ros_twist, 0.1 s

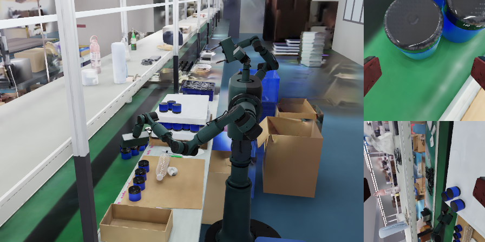R 186 -487 517, 92 0 -40, -40 1 -92, 86. L 628 67 51, 35 -41 -84, -80 -60 -4, 75. Camera 86 1829 897, 13 -93 -34, -99 -14 0

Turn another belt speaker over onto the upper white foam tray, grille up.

right_twist: {linear: {x: 0.000, y: 0.000, z: 0.000}, angular: {x: 0.00, y: 0.00, z: 0.00}}
right_gripper: {position: 0.086}
left_twist: {linear: {x: 0.079, y: -0.041, z: 0.045}, angular: {x: -0.30, y: -0.04, z: -0.31}}
left_gripper: {position: 0.075}
